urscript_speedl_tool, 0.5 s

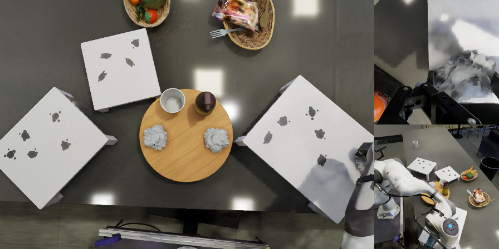R 504 741 -45, 1 100 2, -75 0 66, 76. Camera 899, -1 100 8, 100 1 0

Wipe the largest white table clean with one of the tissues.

speedl(in_tool([0.016, 0.015, 0.001, 0.00, 0.00, 0.00]), a=5)
rq_move(149)
